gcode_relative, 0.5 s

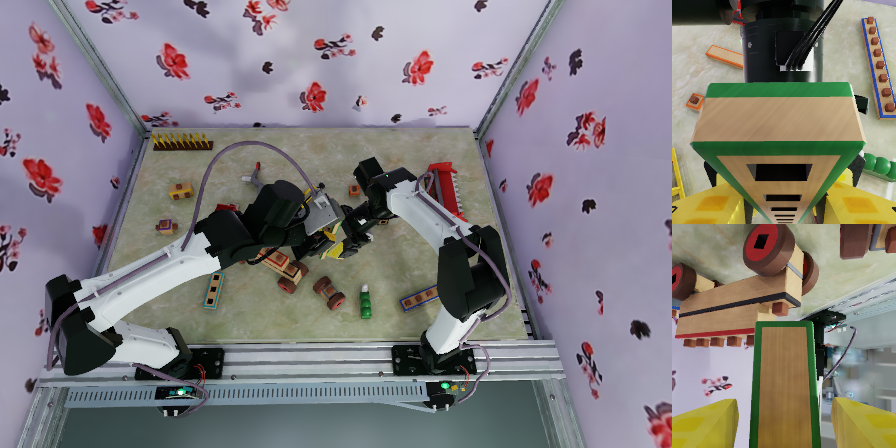R 238 -46 165, -30 76 -58, -90 -42 -8, 47. L 232 -46 242, 36 -68 -64, -91 -40 -8, 31. Camera -121 -44 912, 48 -3 -88, -2 -100 2

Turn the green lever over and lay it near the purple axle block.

T1 G91 G1 X9.4 Y-23.1 Z18.7 A0.1 B0.1 C0.3 S47.7
T2 G91 G1 X0.0 Y0.0 Z0.0 A0.0 B0.0 C0.0 S0.0
